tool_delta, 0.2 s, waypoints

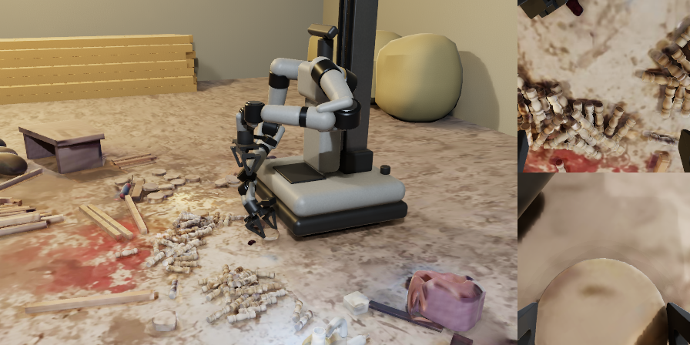R 39 860 1699, 55 72 -42, -62 2 -78, 73. L -47 567 1599, -2 100 -3, 34 -2 -94, 90. Camera 890, 0 34 94, 100 0 0

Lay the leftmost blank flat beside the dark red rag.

R498504505499500499483 L500500500500500500499
